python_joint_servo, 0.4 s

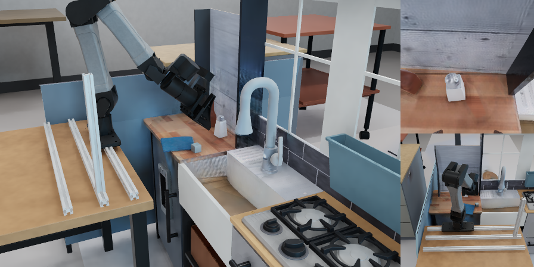R joints -24 81 26 12 -20 -16, 307 -83 68, 77 4 -63, 3 -100 -3, 66. Camera -195 -1178 534, 38 84 -38, 91 -41 0
arm.servo_j([-0.416, 1.408, 0.457, 0.205, -0.355, -0.274])
arm.gripper.move(0.066)

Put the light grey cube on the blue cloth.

arm.servo_j([-0.567, 1.246, 0.410, -0.001, -0.319, -0.329])
